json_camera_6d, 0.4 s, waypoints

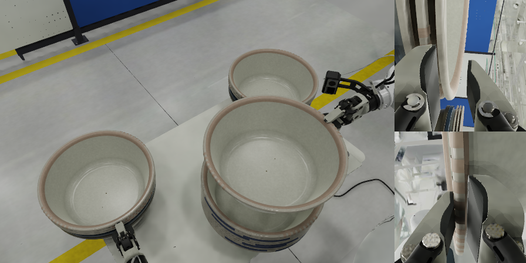R 351 -28 842, -89 42 -17, 12 58 81, 9. L -213 267 867, -49 -59 64, -7 -70 -71, 19. Camera 1043, 0 -62 -78
{"right": {"position": [0.351, -0.028, 0.842], "rotation": [-0.440, -0.698, 0.565, 0.119, 0.578, 0.807], "gripper": 0.009}, "left": {"position": [-0.213, 0.267, 0.867], "rotation": [-0.867, 0.397, -0.303, -0.072, -0.700, -0.710], "gripper": 0.019}}

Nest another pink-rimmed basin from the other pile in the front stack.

{"right": {"position": [0.348, 0.004, 0.881], "rotation": [-0.435, -0.704, 0.562, 0.123, 0.572, 0.811], "gripper": 0.000}, "left": {"position": [-0.223, 0.254, 0.880], "rotation": [-0.868, 0.390, -0.308, -0.070, -0.710, -0.701], "gripper": 0.020}}
